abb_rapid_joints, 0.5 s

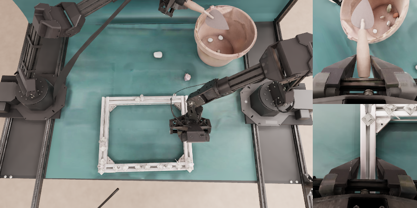R joints 10 16 32 -135 -47 64, -166 -138 22, -52 -2 -85, -4 100 0, 30. L joints 31 36 -47 164 -60 -107, 301 -116 247, 11 -67 -73, -75 43 -51, 26. Camera -302 -6 895, 31 -1 -95, 2 -100 1
T_ROB_R: MoveAbsJ [10.2,16.2,32.2,-134.7,-47.5,64.4], vmax, fine, tool0;
T_ROB_R: g_MoveTo 30.0;
T_ROB_L: MoveAbsJ [30.8,36.3,-46.5,164.5,-60.0,-106.9], vmax, fine, tool0;
T_ROB_L: g_MoveTo 26.2;

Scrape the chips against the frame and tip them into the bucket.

T_ROB_R: g_MoveTo 0.0;
T_ROB_L: MoveAbsJ [29.9,33.6,-40.2,166.3,-51.8,-97.6], vmax, fine, tool0;
T_ROB_L: g_MoveTo 15.8;
